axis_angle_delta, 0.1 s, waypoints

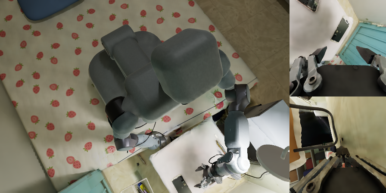R 294 91 49, 37 84 -39, -17 -36 -92, 2. L 472 -62 382, 7 -61 -79, 51 -66 55, 92. Camera 124 -184 1516, -19 12 -98, 54 84 0

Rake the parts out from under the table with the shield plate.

right position: -0.9 -5.8 -0.5; rotation: 0.29 -0.93 0.25 1.3; gripper: 0.0
left position: 0.0 0.0 0.1; gripper: 9.2
